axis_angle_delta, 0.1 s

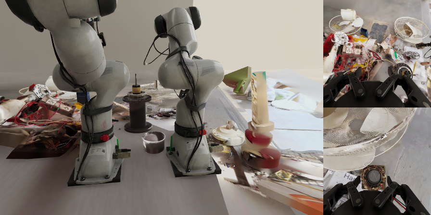R 671 -354 44, 36 6 -93, 17 -99 0, 89. L 348 238 403, 49 -2 -87, 3 -100 3, 89. Camera -756 40 447, 95 -13 -29, -14 -99 0

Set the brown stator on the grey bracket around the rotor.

right position: 0.5 -0.1 -1.7; rotation: -0.63 -0.64 -0.44 0.3; gripper: 9.0
